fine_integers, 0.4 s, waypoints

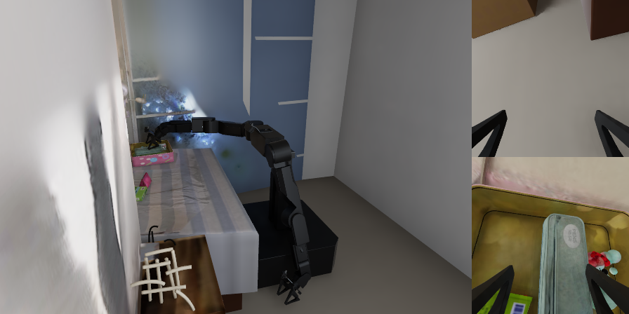R 787 -509 107, 71 -5 -70, 15 -97 21, 79. L 156 455 -492, 79 20 -58, 0 -95 -32, 99. Base. Camera 717 1547 796, -25 -90 -37, -96 26 0
78726,-50947,10717,27559,3302,11411,7932,15630,45481,-49162,-25506,2061,-12459,9923,0,0,0

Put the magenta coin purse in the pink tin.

78402,-35608,12265,27909,8412,12670,7982,15604,45488,-49158,-25507,2053,-12451,9927,0,0,3
